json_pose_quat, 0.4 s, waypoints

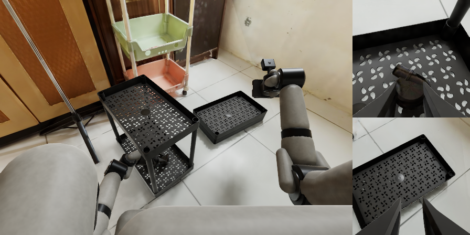R 658 -280 289, 71 -3 -71, -4 -100 0, 26. L 482 124 42, 31 -72 -62, -91 -40 2, 30. Base. Camera 65 60 741, 70 0 -71, 0 -100 0
{"right": {"position": [0.658, -0.280, 0.289], "rotation": [0.009, 0.923, -0.017, 0.384], "gripper": 0.026}, "left": {"position": [0.482, 0.124, 0.042], "rotation": [0.244, 0.756, -0.488, 0.360], "gripper": 0.030}, "base": [0.000, 0.000, 0.000]}

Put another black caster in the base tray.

{"right": {"position": [0.658, -0.279, 0.290], "rotation": [0.006, 0.923, -0.017, 0.383], "gripper": 0.027}, "left": {"position": [0.484, 0.122, 0.042], "gripper": 0.059}, "base": [0.000, 0.000, 0.001]}
